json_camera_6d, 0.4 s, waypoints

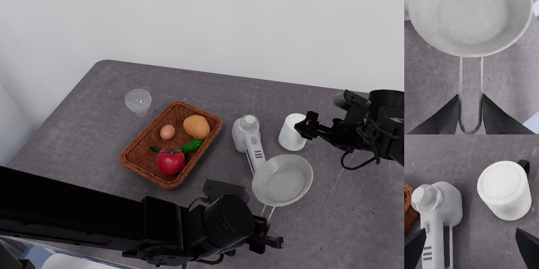R 275 -7 642, -35 -9 93, 90 26 37, 87. L 117 183 507, 71 13 69, 69 0 -72, 21. Camera 631, 0 -66 -75
{"right": {"position": [0.275, -0.007, 0.642], "rotation": [0.271, -0.963, 0.009, 0.895, 0.255, 0.366], "gripper": 0.087}, "left": {"position": [0.117, 0.183, 0.507], "rotation": [0.091, -0.992, 0.089, 0.694, -0.001, -0.720], "gripper": 0.021}}

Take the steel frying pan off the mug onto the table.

{"right": {"position": [0.286, -0.018, 0.673], "rotation": [0.083, -0.996, -0.019, 0.988, 0.080, 0.135], "gripper": 0.088}, "left": {"position": [0.115, 0.248, 0.521], "rotation": [0.363, -0.932, 0.015, 0.817, 0.311, -0.486], "gripper": 0.000}}
